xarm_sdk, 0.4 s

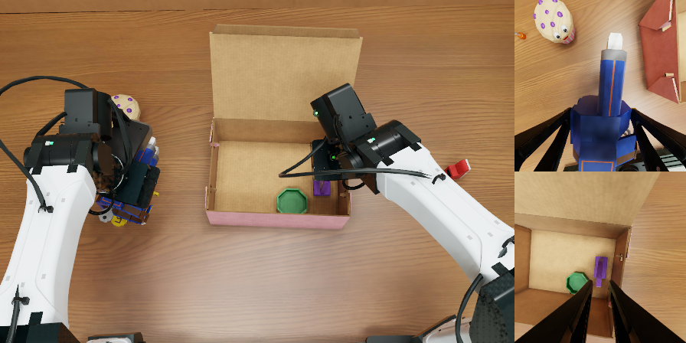R 330 -104 125, 34 5 -94, 6 -100 -3, 20. L 293 251 145, 21 -3 -98, -31 -95 -4, 74. Camera 23 42 902, 35 -1 -94, -3 -100 0
right.set_servo_cartesian([330.3, -104.0, 125.4, -178.1, -19.9, 2.5])
right.set_gripper_position(197)
left.set_servo_cartesian([292.8, 250.8, 145.2, -177.9, -12.3, -18.8])
left.set_gripper_position(717)

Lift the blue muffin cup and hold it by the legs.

right.set_servo_cartesian([323.7, -91.9, 139.9, -172.7, -26.0, 14.6])
right.set_gripper_position(193)
left.set_servo_cartesian([283.2, 191.1, 180.9, -176.9, -16.7, -33.0])
left.set_gripper_position(322)
